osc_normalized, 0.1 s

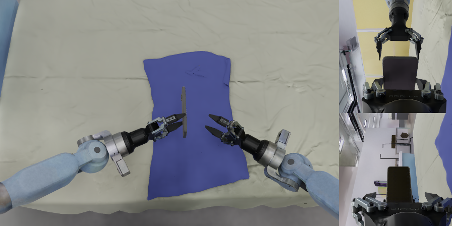R 484 -133 207, 54 84 0, 0 0 -100, 103. L 491 -60 206, 37 -93 0, 0 0 -100, 71. Camera 169 -9 1122, 35 -1 -94, -3 -100 0

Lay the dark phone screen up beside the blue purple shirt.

[0.000, 0.000, 0.000, 0.000, 0.000, 0.000, -1.00, 0.000, 0.000, 0.000, 0.000, 0.000, 0.000, 0.41]
